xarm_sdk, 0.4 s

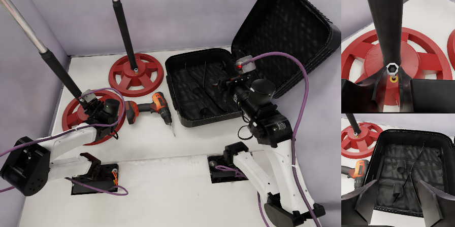R 212 -244 331, 94 27 -20, 28 -96 0, 67. L 274 315 128, 71 68 -19, 69 -72 1, 18. Camera -200 -33 870, 49 -2 -87, -7 -100 -2
right.set_servo_cartesian([211.6, -243.6, 331.3, 179.7, -78.2, 16.6])
right.set_gripper_position(602)
left.set_servo_cartesian([274.0, 315.2, 128.2, 177.8, -79.1, 46.0])
left.set_gripper_position(158)

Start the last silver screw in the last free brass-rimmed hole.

right.set_servo_cartesian([211.7, -243.7, 331.3, 179.5, -78.2, 16.7])
right.set_gripper_position(610)
left.set_servo_cartesian([276.2, 317.7, 113.3, 184.6, -78.2, 37.4])
left.set_gripper_position(0)
